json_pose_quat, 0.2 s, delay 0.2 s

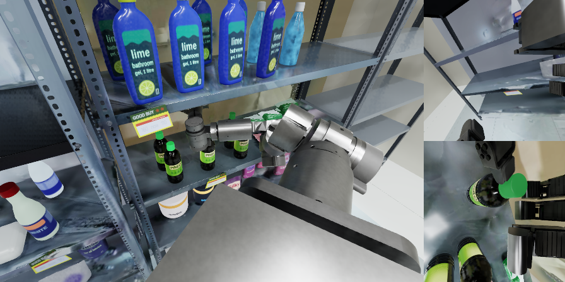R 534 -721 193, 22 -12 -97, -3 99 -13, 16, tips -59 -76 129, -64 -104 128, -34 -103 110, -6 -90 63. L 444 391 -50, 83 33 -45, 32 -94 -11, 129, tips -62 47 147, -95 192 126, -74 219 119, -11 105 32. Base. Head -59 38. Camera 26 -49 655, 41 -68 -61, -86 -52 0
{"right": {"position": [0.534, -0.721, 0.193], "rotation": [0.112, -0.023, 0.991, -0.063], "gripper": 0.016, "thumb": [-0.059, -0.076, 0.129], "index": [-0.064, -0.104, 0.128], "middle": [-0.034, -0.103, 0.110], "ring": [-0.006, -0.090, 0.063]}, "left": {"position": [0.444, 0.391, -0.050], "rotation": [0.131, -0.844, -0.111, -0.509], "gripper": 0.129, "thumb": [-0.062, 0.047, 0.147], "index": [-0.095, 0.192, 0.126], "middle": [-0.074, 0.219, 0.119], "ring": [-0.011, 0.105, 0.032]}, "base": [0.000, 0.000, 0.000], "head": [-1.032, 0.660]}

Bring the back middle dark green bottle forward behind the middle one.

{"right": {"position": [0.500, -0.679, 0.194], "rotation": [0.126, -0.214, 0.968, -0.036], "gripper": 0.014, "thumb": [-0.059, -0.075, 0.129]}, "left": {"rotation": [0.131, -0.843, -0.112, -0.509]}, "base": [0.000, 0.000, -0.003], "head": [-1.030, 0.659]}
